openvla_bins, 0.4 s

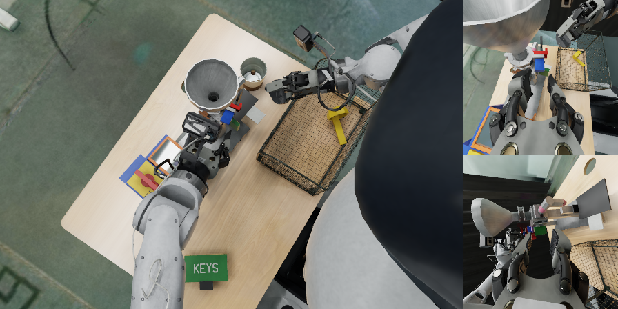R 93 -151 893, -94 12 32, 33 6 94, 37. L -26 -48 832, 37 -69 62, 91 40 -9, 29. Camera 1107, 0 -20 -98

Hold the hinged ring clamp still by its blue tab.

117 130 122 117 113 124 80 128 128 128 128 128 128 63
